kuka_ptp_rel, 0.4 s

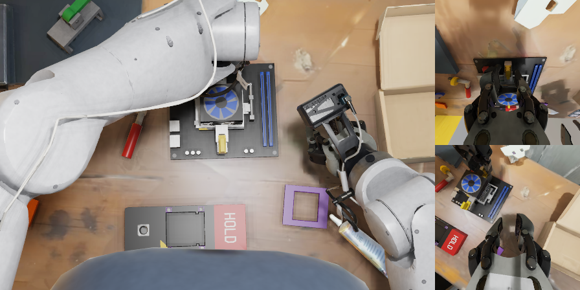R joints -96 -67 82 -120 -69 -15 55, 393 -154 115, 61 40 -68, 56 -83 1, 27. L joints -2 -98 43 -46 -64 40 -34, 496 9 57, 12 2 -99, 8 -100 -1, 26. Camera 197 -6 1036, 16 1 -99, 6 -100 0

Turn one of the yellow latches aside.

R: GRIP(26.1)
L: PTP_REL {A1 -0.20, A2 0.08, A3 -0.10, A4 -0.54, A5 -0.06, A6 0.25, A7 0.48}
L: GRIP(0.0)
